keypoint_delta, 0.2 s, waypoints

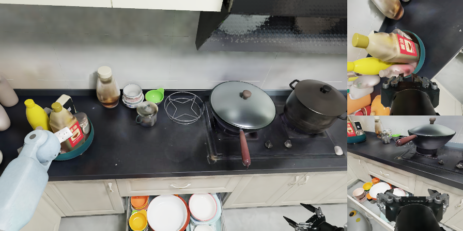R 560 959 330, -42 59 69, 85 0 52, 104. L -438 866 536, -30 81 51, 57 58 -58, 24. Camera 1070, 6 76 64, 100 -7 0

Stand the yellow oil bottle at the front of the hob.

L483490491522493521508488517
